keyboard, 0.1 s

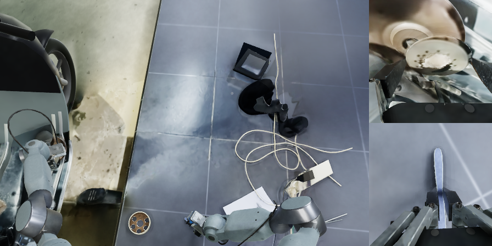R 28 1485 193, -24 96 16, 55 0 84, 10. L -676 1370 504, -22 93 28, 31 34 -89, 91. Camera 1670, -2 89 45, 100 2 0

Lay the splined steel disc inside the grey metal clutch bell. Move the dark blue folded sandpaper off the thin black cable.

R> x7 L> a1 r3 w2 x7
